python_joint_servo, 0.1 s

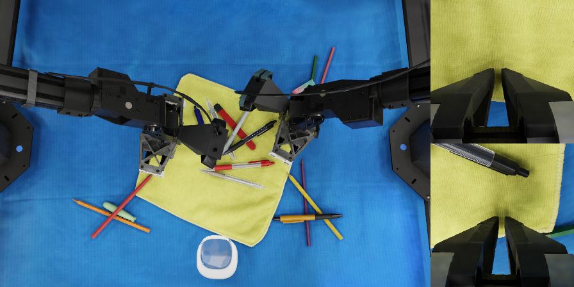R joints -6 8 38 0 45 23, 30 -165 15, -1 -2 -100, 87 -49 0, 4. L joints 2 17 22 -1 51 17, 11 95 18, -1 1 -100, -97 26 2, 5. Camera -162 4 791, 22 -1 -98, 1 -100 2
right.servo_j([-0.099, 0.134, 0.667, 0.006, 0.782, 0.409])
right.gripper.move(0.004)
left.servo_j([0.033, 0.304, 0.387, -0.014, 0.891, 0.302])
left.gripper.move(0.005)

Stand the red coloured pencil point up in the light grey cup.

right.servo_j([-0.103, 0.122, 0.664, 0.003, 0.785, 0.415])
left.servo_j([0.033, 0.304, 0.387, -0.014, 0.890, 0.302])
left.gripper.move(0.004)
